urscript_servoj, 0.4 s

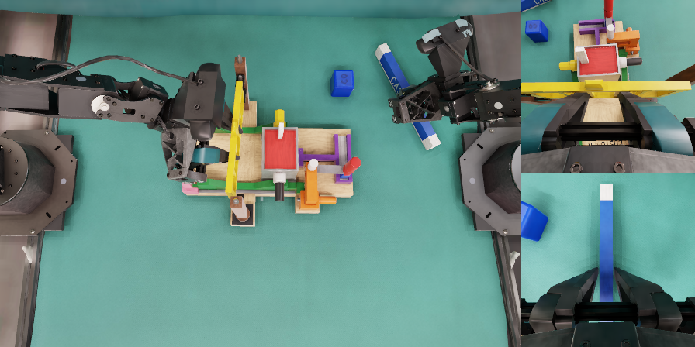R joints -31 -11 68 -63 18 95, 173 -280 19, 45 19 -87, 38 -92 -1, 17. L joints 10 -9 40 -36 18 46, 35 53 144, -6 -71 -71, -100 9 0, 36. Camera -130 10 673, 22 0 -98, 0 -100 0
servoj([-0.5443, -0.1857, 1.1842, -1.1002, 0.3157, 1.6634]) # right
rq_move(187) # right
servoj([0.1676, -0.1500, 0.6930, -0.6304, 0.3177, 0.8007]) # left
rq_move(107) # left

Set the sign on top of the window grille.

rq_move(255) # right
servoj([0.1181, -0.1327, 0.6818, -0.3703, 0.2560, 0.4702]) # left
rq_move(255) # left
